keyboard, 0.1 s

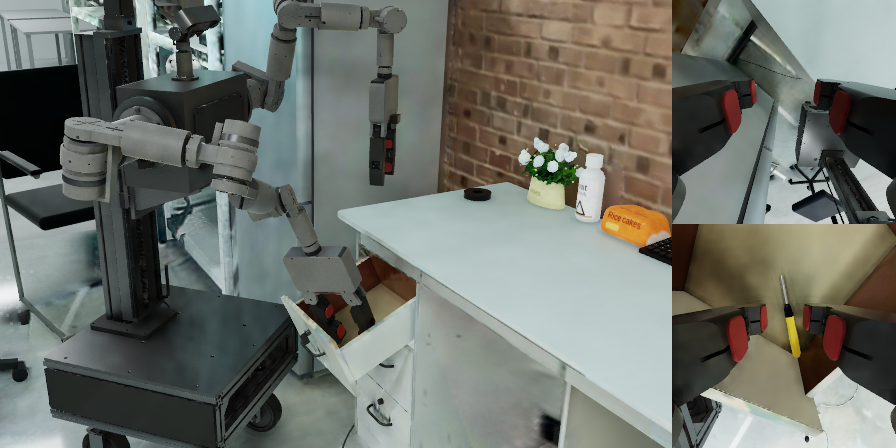R 45 950 1741, 35 92 19, 84 -22 -50, 71. L 137 621 2122, 0 100 -3, -34 -3 -94, 106. Camera 687, 0 34 94, 100 0 0

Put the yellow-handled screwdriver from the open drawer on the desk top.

R> d2 f3 s2 k1 q1 x8
